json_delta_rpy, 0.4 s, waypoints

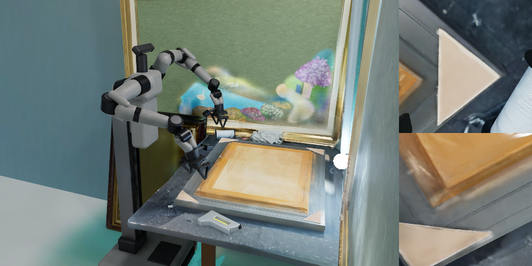R 428 -356 148, 16 21 -96, 89 -45 5, 89. L 321 350 142, 6 3 -100, -72 69 -2, 74. Camera 899 -1661 847, -31 89 -34, 94 33 0

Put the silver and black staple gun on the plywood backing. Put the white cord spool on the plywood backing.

{"right": {"position": {"x": 35.7, "y": -42.3, "z": -23.0}, "rotation": {"roll": 5.3, "pitch": -2.5, "yaw": -33.2}}, "left": {"position": {"x": 3.1, "y": 61.0, "z": -13.7}, "rotation": {"roll": 1.7, "pitch": -0.2, "yaw": -13.0}}}
